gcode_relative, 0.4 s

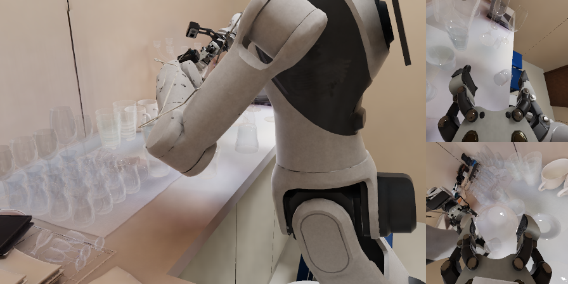R 463 -313 269, 37 80 -47, 58 -59 -56, 93. L 330 -179 216, 4 -94 -34, -90 -18 39, 93. Camera -185 946 509, 39 -85 -35, -91 -41 -1

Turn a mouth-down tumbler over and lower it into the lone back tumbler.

T1 G91 G1 X15.4 Y-18.8 Z-17.9 A-13.2 B-2.1 C4.7 S63.1
T2 G91 G1 X-28.5 Y-24.2 Z-31.1 A13.4 B-4.4 C-2.5 S94.2
